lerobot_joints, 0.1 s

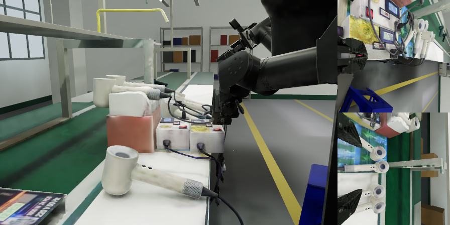R joints 7 -11 -45 -130 25 51 88, 377 -439 286, 74 33 -58, 39 -92 -2, 95. L joints 43 23 -17 -130 -20 16 -38, 189 2 100, 34 -75 -58, -91 -41 -1, 0. Camera -109 919 339, 47 -86 -21, -88 -48 -1
{"right_j1.pos": 7.1, "right_j2.pos": -10.8, "right_j3.pos": -45.0, "right_j4.pos": -129.9, "right_j5.pos": 25.5, "right_j6.pos": 51.0, "right_j7.pos": 87.9, "right_grip.pos": 100, "left_j1.pos": 42.7, "left_j2.pos": 23.0, "left_j3.pos": -17.2, "left_j4.pos": -129.9, "left_j5.pos": -19.8, "left_j6.pos": 16.3, "left_j7.pos": -38.4, "left_grip.pos": 0}

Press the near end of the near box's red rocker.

{"right_j1.pos": 7.1, "right_j2.pos": -10.8, "right_j3.pos": -45.0, "right_j4.pos": -129.9, "right_j5.pos": 25.5, "right_j6.pos": 51.0, "right_j7.pos": 87.9, "right_grip.pos": 100, "left_j1.pos": 42.2, "left_j2.pos": 22.7, "left_j3.pos": -17.7, "left_j4.pos": -129.2, "left_j5.pos": -20.0, "left_j6.pos": 16.2, "left_j7.pos": -38.1, "left_grip.pos": 0}
